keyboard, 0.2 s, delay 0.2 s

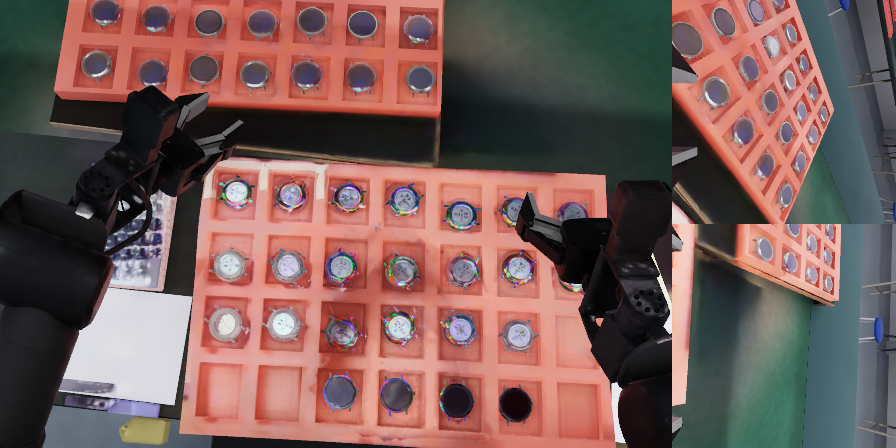R 280 755 223, -1 56 83, 100 0 1, 107. L -150 784 330, 51 50 70, 77 9 -63, 49. Camera 948, 0 97 24, 100 0 0

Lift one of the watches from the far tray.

L> d7 f5 w20 k3 e7 j3 x1
